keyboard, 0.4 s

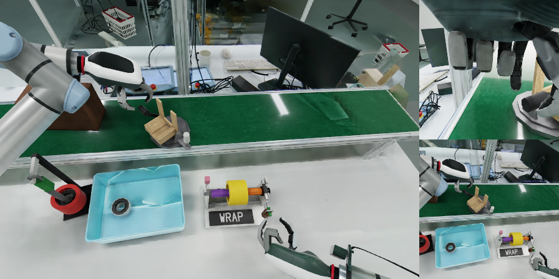R 246 673 143, -6 37 93, -100 0 -7, 41, tips 30 83 194, 32 140 197, 32 113 125, 3 132 142, -23 143 118. L -223 536 512, 31 90 -30, 71 -1 70, 43, tips -21 89 196, -24 145 202, -19 114 125, -3 124 104, 16 127 84. Camera 818, 5 83 56, 100 -6 0

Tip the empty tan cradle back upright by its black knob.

R> z6 L> d3 f8 s3 z5
